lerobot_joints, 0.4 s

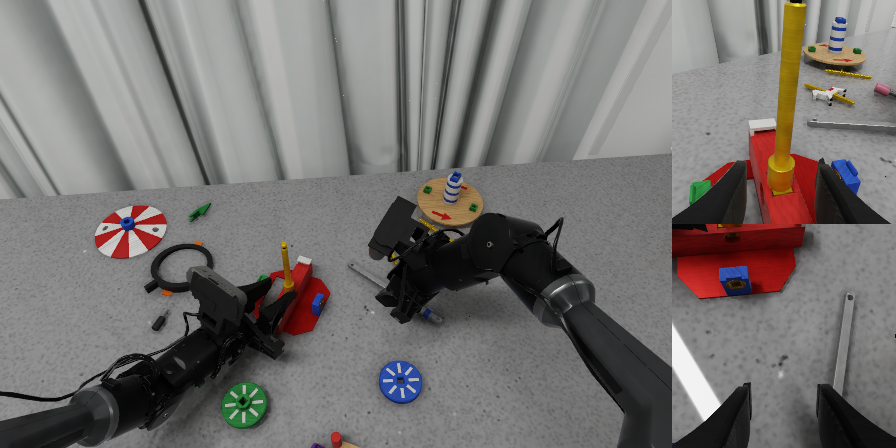R joints 11 93 -75 28 55 -60, 374 -146 86, 31 44 -85, 83 -56 1, 34. L joints -29 104 -48 21 -44 -15, 398 19 60, 72 -67 -20, -68 -73 1, 34. Camera 2 -30 654, 66 -7 -75, -10 -99 0
{"right_j1.pos": 10.9, "right_j2.pos": 92.8, "right_j3.pos": -75.2, "right_j4.pos": 28.1, "right_j5.pos": 55.0, "right_j6.pos": -59.9, "right_grip.pos": 34, "left_j1.pos": -29.3, "left_j2.pos": 103.9, "left_j3.pos": -47.8, "left_j4.pos": 21.0, "left_j5.pos": -43.7, "left_j6.pos": -15.1, "left_grip.pos": 34}

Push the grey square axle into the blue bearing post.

{"right_j1.pos": -6.3, "right_j2.pos": 80.7, "right_j3.pos": -53.3, "right_j4.pos": 40.2, "right_j5.pos": 48.0, "right_j6.pos": -78.2, "right_grip.pos": 32, "left_j1.pos": -28.2, "left_j2.pos": 100.7, "left_j3.pos": -44.8, "left_j4.pos": 22.4, "left_j5.pos": -45.1, "left_j6.pos": -15.5, "left_grip.pos": 34}
